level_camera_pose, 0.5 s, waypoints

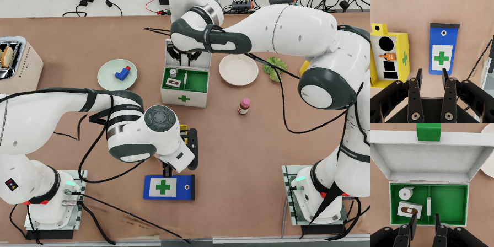R -4 834 687, 1 100 2, 99 -1 -11, 32. L -58 860 265, 0 100 0, 2 0 -100, 40. Camera 1070, 0 90 44, 100 0 0
R499708422501600502599499489032 L485715316500600500502500400040

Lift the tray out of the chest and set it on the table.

R499722420500600500599500488032
